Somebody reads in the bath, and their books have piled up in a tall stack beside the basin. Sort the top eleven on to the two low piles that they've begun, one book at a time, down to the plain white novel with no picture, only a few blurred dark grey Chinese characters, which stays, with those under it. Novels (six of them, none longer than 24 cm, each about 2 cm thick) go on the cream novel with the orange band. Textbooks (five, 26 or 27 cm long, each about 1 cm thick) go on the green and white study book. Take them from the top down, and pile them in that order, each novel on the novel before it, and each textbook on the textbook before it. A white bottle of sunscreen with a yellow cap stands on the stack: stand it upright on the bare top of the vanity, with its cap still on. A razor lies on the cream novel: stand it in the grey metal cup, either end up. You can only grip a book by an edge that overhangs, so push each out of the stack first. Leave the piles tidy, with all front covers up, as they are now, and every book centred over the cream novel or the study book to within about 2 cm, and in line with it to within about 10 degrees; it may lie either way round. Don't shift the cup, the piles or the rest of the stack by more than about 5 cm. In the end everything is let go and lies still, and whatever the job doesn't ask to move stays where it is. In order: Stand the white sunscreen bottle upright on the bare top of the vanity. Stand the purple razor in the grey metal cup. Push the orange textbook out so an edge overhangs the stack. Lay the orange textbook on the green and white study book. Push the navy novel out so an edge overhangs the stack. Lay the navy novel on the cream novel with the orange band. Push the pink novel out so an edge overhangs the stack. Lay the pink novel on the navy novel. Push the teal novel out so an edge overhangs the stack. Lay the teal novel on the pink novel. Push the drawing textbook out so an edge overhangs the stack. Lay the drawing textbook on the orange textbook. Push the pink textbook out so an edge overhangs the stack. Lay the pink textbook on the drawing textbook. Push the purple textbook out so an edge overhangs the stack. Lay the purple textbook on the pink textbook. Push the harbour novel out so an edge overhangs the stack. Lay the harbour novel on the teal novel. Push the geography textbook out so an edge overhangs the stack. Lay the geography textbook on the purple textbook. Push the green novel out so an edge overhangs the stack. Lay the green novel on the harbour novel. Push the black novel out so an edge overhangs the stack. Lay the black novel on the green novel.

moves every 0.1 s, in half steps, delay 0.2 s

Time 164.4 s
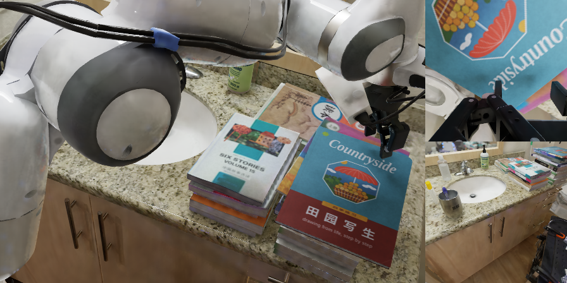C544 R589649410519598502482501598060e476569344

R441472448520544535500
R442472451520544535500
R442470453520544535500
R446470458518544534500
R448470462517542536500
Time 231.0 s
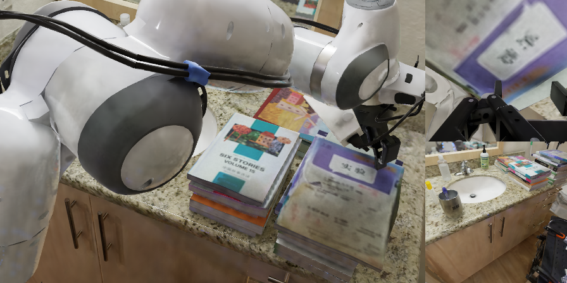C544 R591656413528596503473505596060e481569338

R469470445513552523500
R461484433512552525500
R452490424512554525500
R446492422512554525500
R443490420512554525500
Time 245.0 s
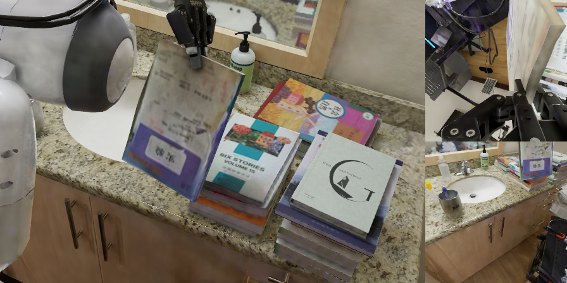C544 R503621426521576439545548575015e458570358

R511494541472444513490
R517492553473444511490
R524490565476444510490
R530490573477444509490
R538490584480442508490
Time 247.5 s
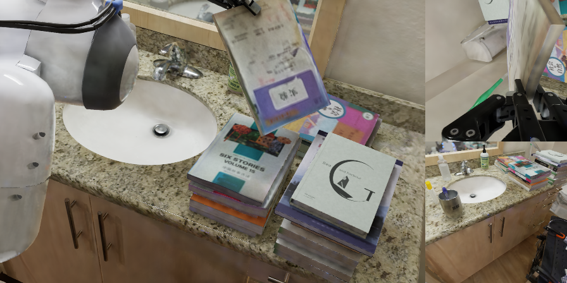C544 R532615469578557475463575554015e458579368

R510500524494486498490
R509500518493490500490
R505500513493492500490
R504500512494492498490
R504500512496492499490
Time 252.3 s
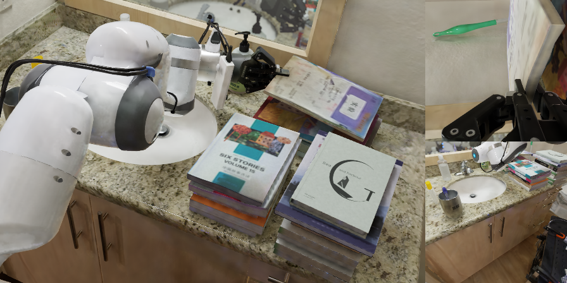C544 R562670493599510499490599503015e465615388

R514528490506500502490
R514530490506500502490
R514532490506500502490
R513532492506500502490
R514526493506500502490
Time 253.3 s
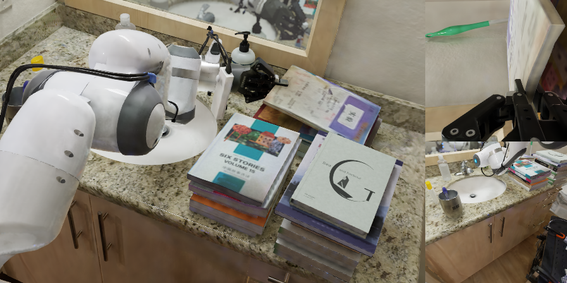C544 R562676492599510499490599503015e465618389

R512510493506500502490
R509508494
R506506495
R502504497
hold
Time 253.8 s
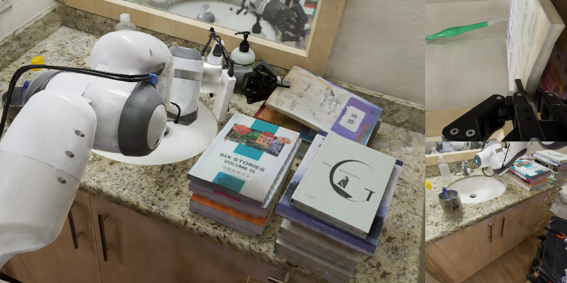C544 R564677491599511499489599506015e466619388

R497500498
R496500499
R497500498
R497500498
R499488497494500505540
R504478498490498510540
R506472499488498518540
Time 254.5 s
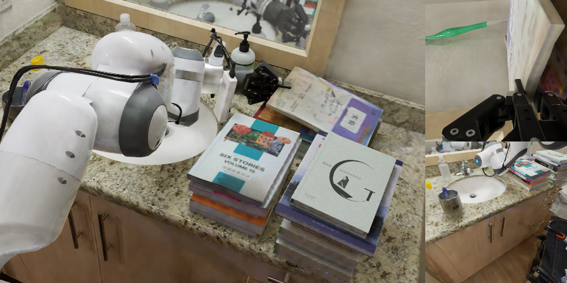C544 R564677491599511499489599506015e467618388

R507474497486498527535
R502494494491500542525
R498512492494500552515
R491526492497500558506
R488532492497500558500
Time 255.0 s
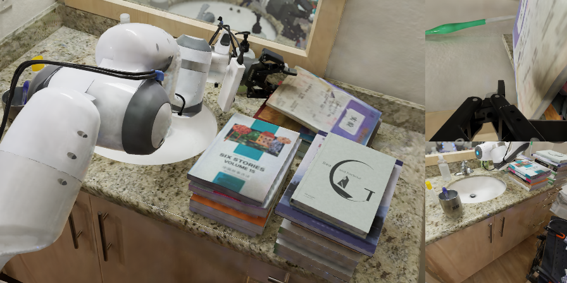C544 R566673492597523500477597501060e469614386

R468528493497500551500
R452522496498498542500
R431516499499498533500
R415514498498498528500
R414476492497500529500
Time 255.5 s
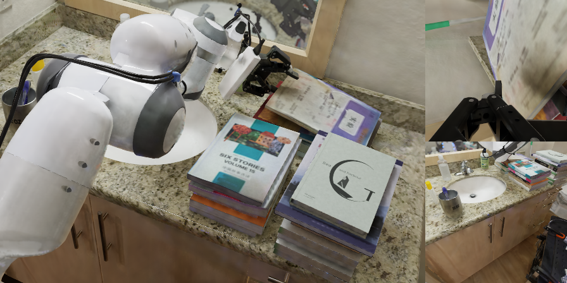C544 R563676492588547500453588501060e473608383

R418436485496500534500
R448410448501506542500
R476400414505512547500
R505422390507514546500
R518448381507514543500
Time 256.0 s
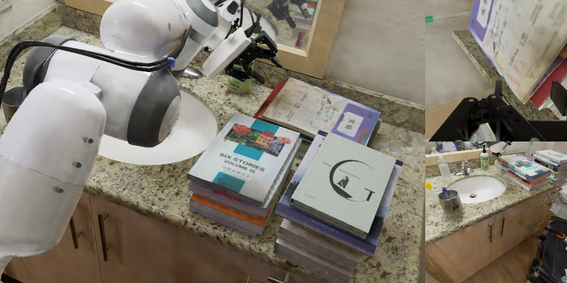C544 R553665492578562501438578504060e472599378

R517472386507512539500
R501496421504508529500
R499500427507506529500
R499496430507508532500
R510488422510510536500
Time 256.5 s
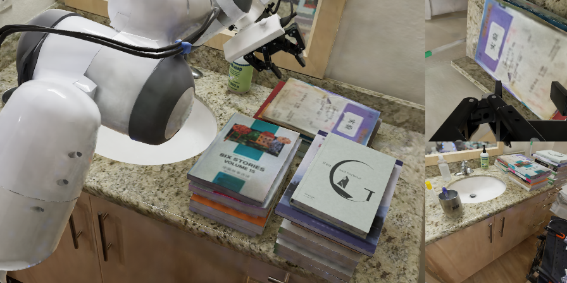C544 R561654475566575498426565514060e477584365

R507488437508506527500
R513484439510506528500
R514488437511508529500
R520486431514510533500
R532486428514510536500
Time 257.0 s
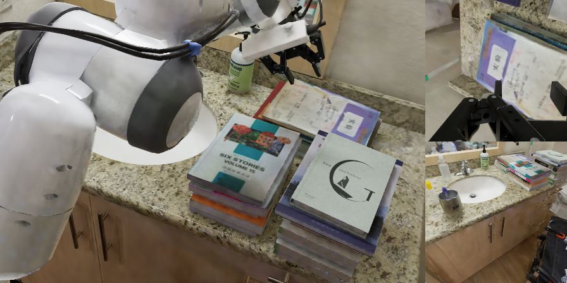C544 R567651463553585498418552523060e479579357

R537486428516510537500
R536488433516510537500
R540494438516512537500
R543498444516512537500
R544500450514512536500
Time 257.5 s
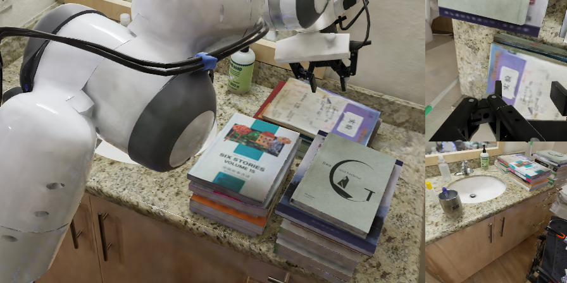C544 R578647448537593502413534535060e484577350

R549506456516512537500
R555514462516512537500
R557522469517510538500
R545538480515508535500
R532548493513504528500
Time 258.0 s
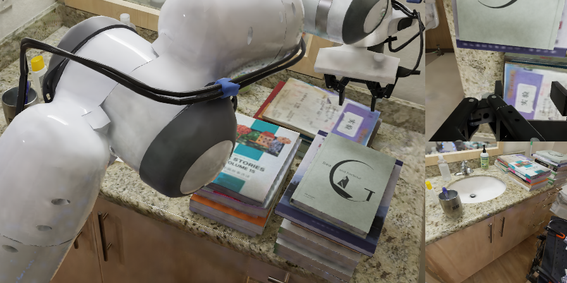C544 R589647434520598506413516546060e491579346

R517550504511502522500
R507544512511500520500
R497528515509498516500
R493522517508498513500
R490518518508498510500
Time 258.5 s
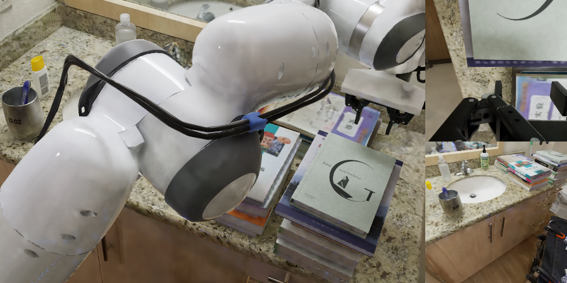C544 R595656430511599509413506550060e497585345

R489520517508496510500
R489522517507496507500
R490524515507498507500
R490526515507498507500
R488524514507498507500
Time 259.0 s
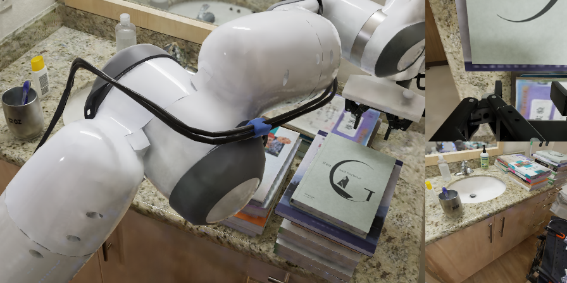C544 R595658430510599508413505550060e498586345

R488520514508498506500
R490514515508498506500
R491510513508498506500
R489508512508498506500
R488508514508498506500
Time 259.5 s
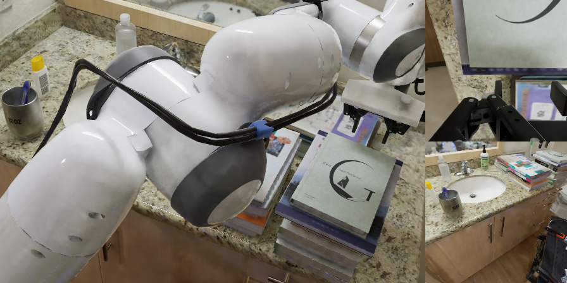C544 R595660430510599508413504549060e499587345

R490506510507498504500
R493504507
R495500504
R499500502
hold
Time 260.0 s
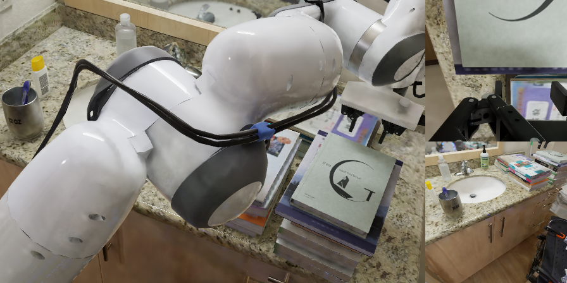C544 R594661432507599512413500549060e499587345

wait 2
R500510500
R502522501
R503534502
R504540501
R502534497
R500526490
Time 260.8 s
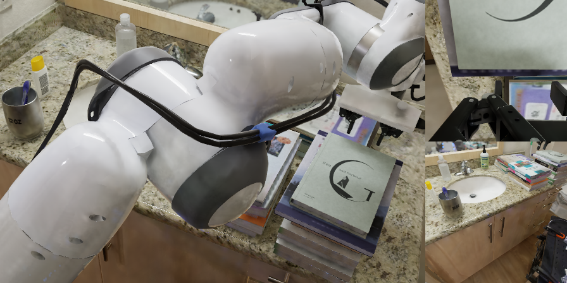C544 R594665432507599513413500549060e499587345

R495510479
R490500472
R484492467
R484492467
R481490470
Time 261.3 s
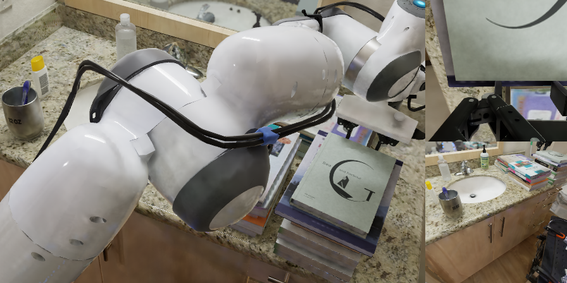C544 R593668430507599513413500549060e499587344

R480492472
R479492471
R479492471
R480494469
R481496470
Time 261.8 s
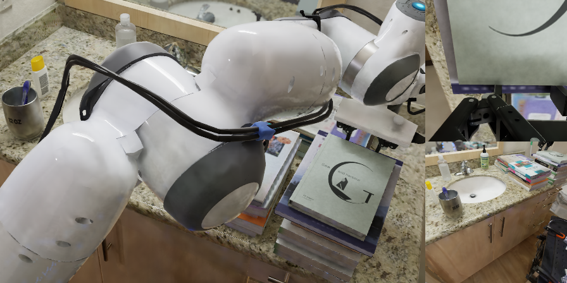C544 R592667428508599514413500549060e497583341

R484498474
R484500477
R486500481
R488500482
R487500484
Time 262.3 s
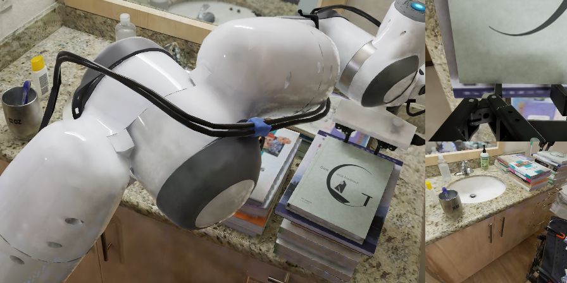C544 R591667426508599514413500549060e496581340

R488500485
R488500485
R492502487
R492502490
R496502492
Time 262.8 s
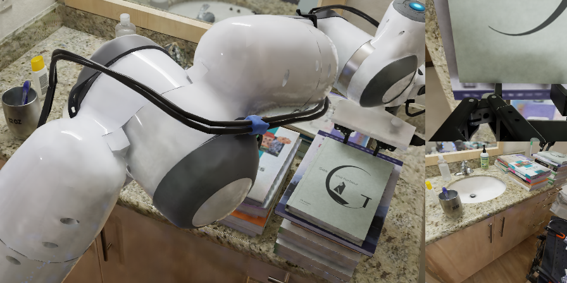C544 R590666425508599513413501549060e495580340

R498502496
R499502497
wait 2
R491502482
R482502466
R473502450
R468500440
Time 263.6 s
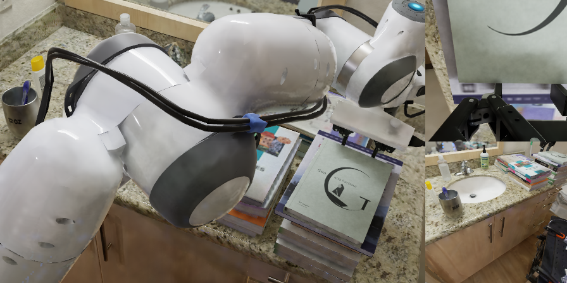C544 R589667423507599512413500549060e494578338

R471498444
R474494453
R483488472
R492480490504500493500
R507454512504500493500
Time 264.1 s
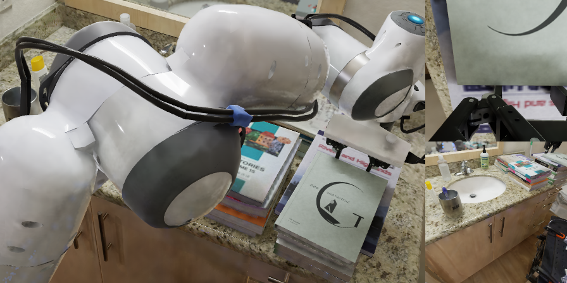C544 R583668413504599510413499549060e490573334

R519428530504500493500
R509418518513508502500
R499416504521516512500
R486432481528524519500
R479450459533528522500
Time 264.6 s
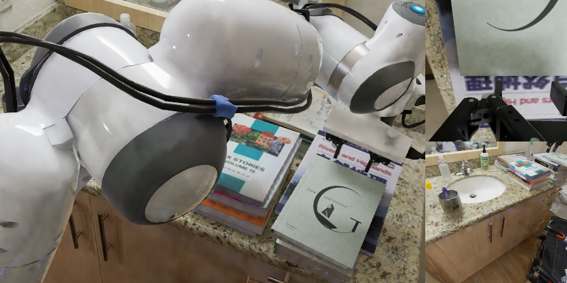C544 R581660412502599513415495552060e486570332

R471466446535530524500
R462474443534532525500
R457476442534532525500
R453474444532532524500
R454474442532532524500
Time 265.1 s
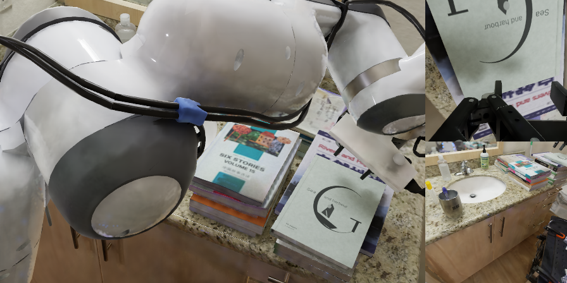C544 R575655401488593534431467564060e480565325

R456474441532532524500
R458474438532532524500
R461476437533532522500
R463478436531532521500
R465480438531534521500
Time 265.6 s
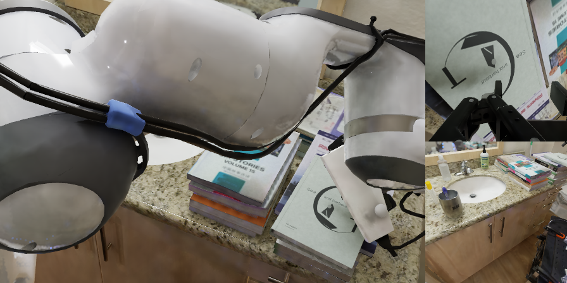C544 R566652389479580557454441566060e471560319

R465484438534534521500
R467486439535534519500
R469492438536532518500
R473496440536532518500
R478502444537532513500
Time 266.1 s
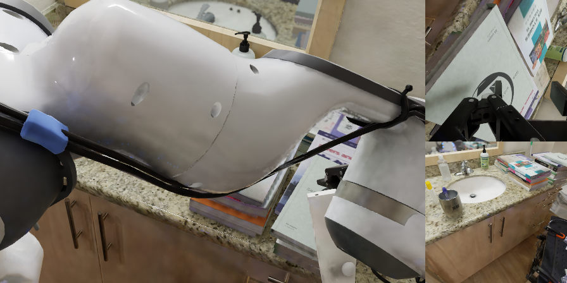C544 R558650376482560578479420556060e464557315

R481508446538532511500
R486516449540532508500
R490522450541532504500
R497530452542532502500
R501538452542530502500
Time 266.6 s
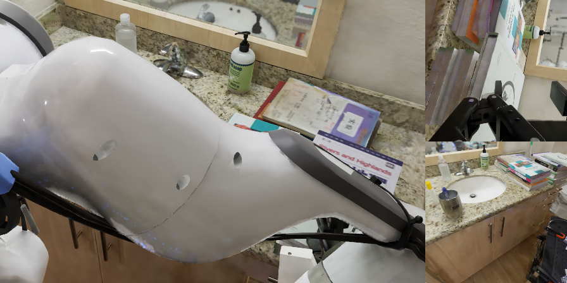C544 R552652365495535594496406534060e462557311

R513556456542530499500
R525574456542530499500
R536578476534524499500
R542578495528520497500
R542558526516510498500
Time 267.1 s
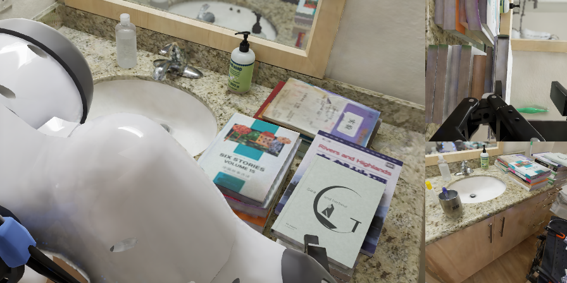C544 R551660357516507599500400508060e469559306

R538536547507504500500
R533518544
R531506550
R532504549496494499500
R532508546496496499500
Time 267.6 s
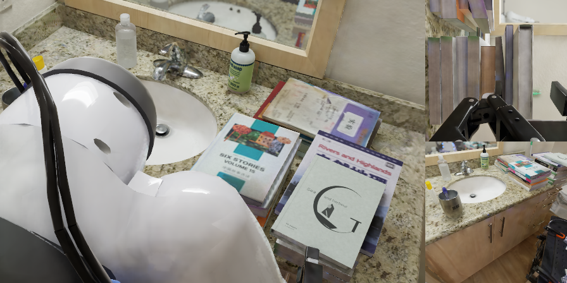C544 R553665362522498598500400498060e479564304

R529512539494496501500
R528516534492496502500
R527518531492496502500
R527518531492496502500
R529518532492496502500
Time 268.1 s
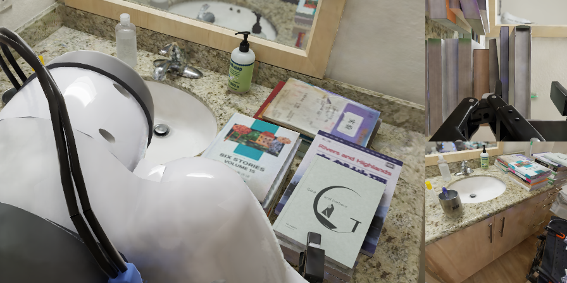C544 R555664367521497598499400497060e479564306

R528518534492496502500
R527520531492496502500
R525520527491498503500
R525520520491498503500
R525520517491498503500
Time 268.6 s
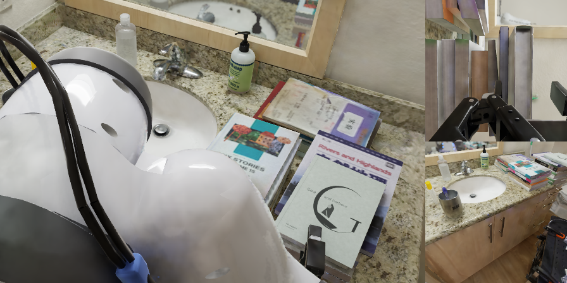C544 R555664370521497598498400497060e479564307

R523518516492496502500
R523518516493496503500
R520516513493496503500
R515514510
R509510504
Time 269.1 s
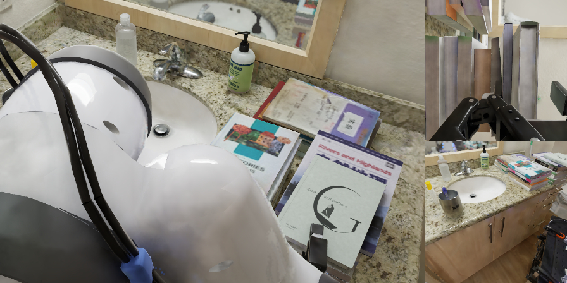C544 R557665372521499598498400500060e480564308

R503506499
R499502497
R497500498
R495498497
R495496497
